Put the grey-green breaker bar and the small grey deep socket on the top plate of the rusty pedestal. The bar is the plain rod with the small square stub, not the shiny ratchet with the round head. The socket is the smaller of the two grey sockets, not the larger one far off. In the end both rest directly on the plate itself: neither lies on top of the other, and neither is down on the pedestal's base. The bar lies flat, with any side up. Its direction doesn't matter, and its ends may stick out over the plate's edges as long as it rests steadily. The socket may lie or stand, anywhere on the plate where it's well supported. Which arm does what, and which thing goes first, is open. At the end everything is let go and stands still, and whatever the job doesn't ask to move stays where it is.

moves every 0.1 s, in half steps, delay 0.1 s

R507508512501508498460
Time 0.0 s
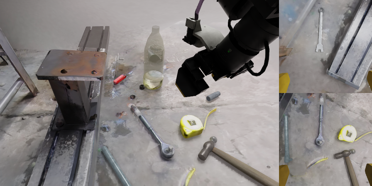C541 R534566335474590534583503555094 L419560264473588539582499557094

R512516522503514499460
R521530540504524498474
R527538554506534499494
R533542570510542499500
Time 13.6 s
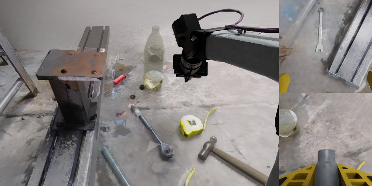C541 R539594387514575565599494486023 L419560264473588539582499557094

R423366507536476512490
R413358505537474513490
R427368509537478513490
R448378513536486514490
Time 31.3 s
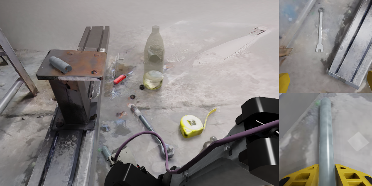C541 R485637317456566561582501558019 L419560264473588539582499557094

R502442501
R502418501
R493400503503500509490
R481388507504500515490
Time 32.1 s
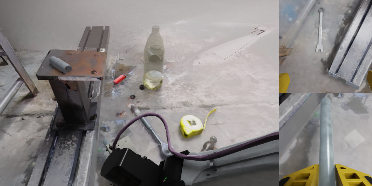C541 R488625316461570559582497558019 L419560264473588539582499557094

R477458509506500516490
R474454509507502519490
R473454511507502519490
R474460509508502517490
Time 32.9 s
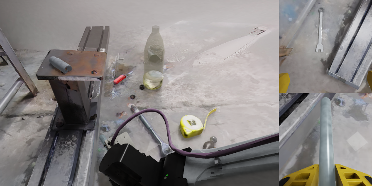C541 R485621317457567560582501557019 L419560264473588539582499557094

hold
hold
hold
R503502499
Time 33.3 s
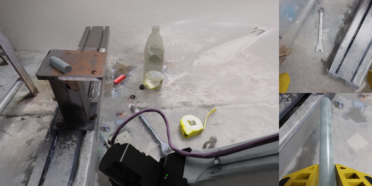C541 R485620318457566562582501557019 L419560264473588539582499557094

R503502499
R503504499
R503504499
R501504498
R501504498
R503504499
R503504499
R503502499
R501504498
R498482496500496500490
R493460496503494502490
R491424489507490504490
R486398486508486506490
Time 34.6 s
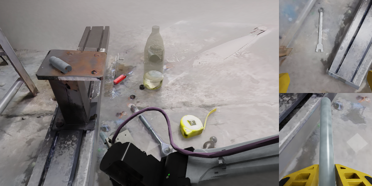C541 R486618318456565562582501557019 L419560264473588539582499557094

R483372479510482507490
R486364474509480504490
R493366474507480500490
R499370476507482497490
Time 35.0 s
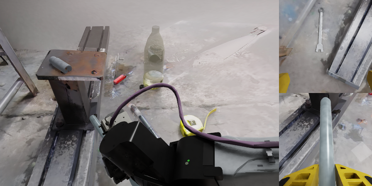C541 R483597316447557563579505562019 L419560264473588539582499557094

R500376486504482493490
R497378493504482493490
R491380511502482494490
R485384526502480494490
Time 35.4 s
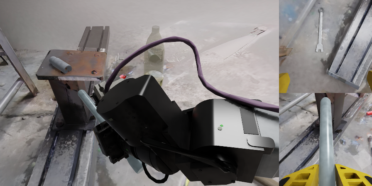C541 R481574315442552562575505566019 L419560264473588539582499557094

R476398554500482493490
R464418565498482492490
R456448567497480491490
R453468560495478489490
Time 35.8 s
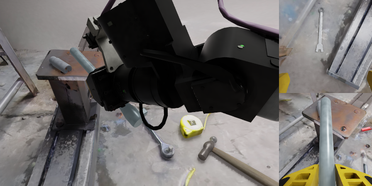C541 R479554326440549563574505567019 L419560264473588539582499557094

R453476556496478492490
R452480557496478495490
R451480563497480498490
R448482567498482499490
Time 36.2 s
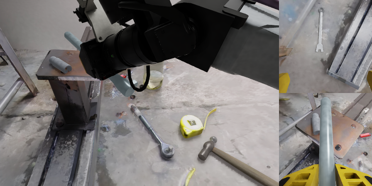C541 R474550339440553560572503569019 L419560264473588539582499557094

R447490568497482501490
R447500568496482499490
R447506568496484499490
R447516568496484499490
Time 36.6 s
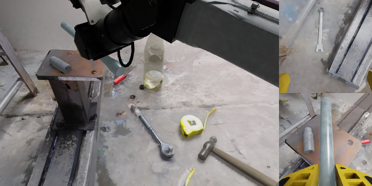C541 R469550352440554559571503570019 L419560264473588539582499557094

R450524565496484499490
R451530563496486499490
R454542551496486499490
R458544537497486501490
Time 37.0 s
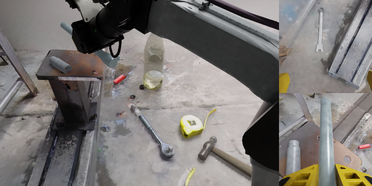C541 R463555364441557558571502570019 L419560264473588539582499557094

R467534521498486503490
R470526513501486506490
R471524512502488508490
R472524510502488508490
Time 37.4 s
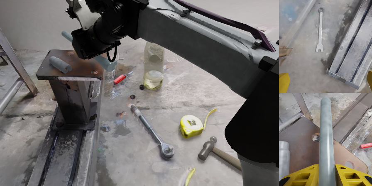C541 R461561368442559556570502571019 L419560264473588539582499557094

R474524507502488508490
R476516508502490508490
R477510506502490508490
R479504506503490507490
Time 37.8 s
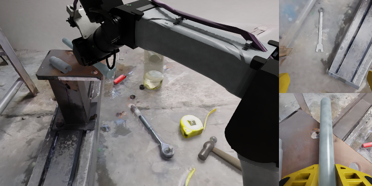C541 R460567369442560555570502571019 L419560264473588539582499557094

R482508505501490506490
R485516504499492502490
R488520504497492501490
R488518504497492501490
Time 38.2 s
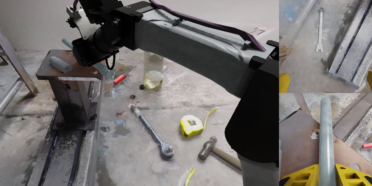C541 R460567369442560556570502571019 L419560264473588539582499557094

R486518503497492501490
R486518503497492501490
R486518503497492501490
R486518503497492501490
R486518503497492501490
R486516503497492501490
R489510502499494502490
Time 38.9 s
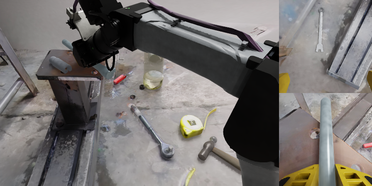C541 R460568369442560555570502572019 L419560264473588539582499557094

R491510503
R492510504
R492510504
R492510504
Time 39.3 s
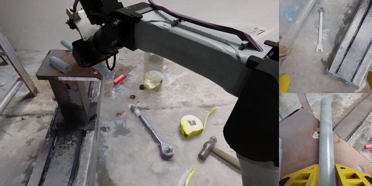C541 R459568369440560553568502573019 L419560264473588539582499557094

R494510506
R495508504500500500521
R495508504500500500521
R495510504500500500519
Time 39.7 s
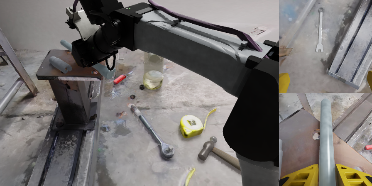C541 R458567370439558554568502574029 L419560264473588539582499557094

R508522491493500493500
R514524486489500491500
R514524486489500491500
R514524486489500491500
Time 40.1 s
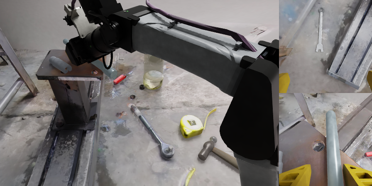C541 R456566372437554556568502574039 L419560264473588539582499557094

R523506477489500491500
R531484468491500492500
R539450459493500496500
R550420449
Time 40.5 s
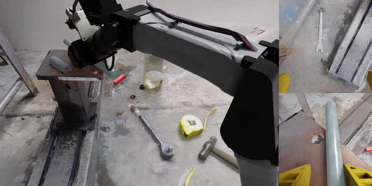C541 R458568370440559554568502573039 L419560264473588539582499557094

R562392440
R569372433
R554398447504500505500
R536434464
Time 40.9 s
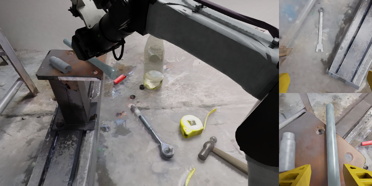C541 R465557363440560553568503574039 L419560264473588539582499557094

R521474480
R509494489
R508492491
R507488493
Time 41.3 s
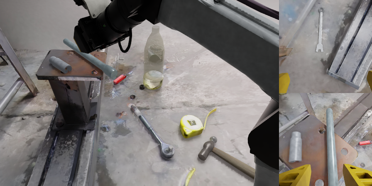C541 R468552360440560553568503574039 L419560264473588539582499557094

R504486493
R503486495
R502484497
R502484497
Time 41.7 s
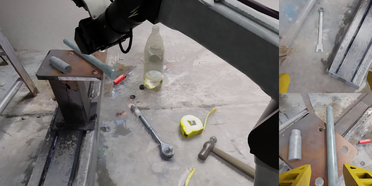C541 R469553360441561552568503574039 L419560264473588539582499557094

R502484497
R502488497
R501492498
hold
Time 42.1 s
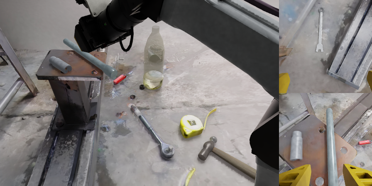C541 R469551360440560553568503574039 L419560264473588539582499557094

hold
hold
hold
hold
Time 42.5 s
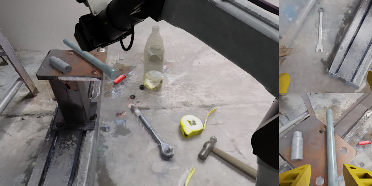C541 R469550360440560553568503574039 L419560264473588539582499557094

hold
hold
hold
hold
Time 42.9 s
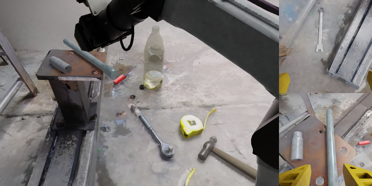C541 R469550360440560553568503574039 L419560264473588539582499557094

hold
hold
hold
hold
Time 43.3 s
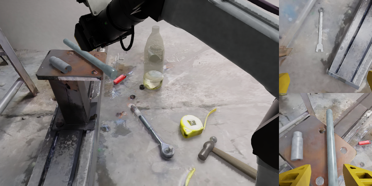C541 R469550360440560553568503573039 L419560264473588539582499557094

done
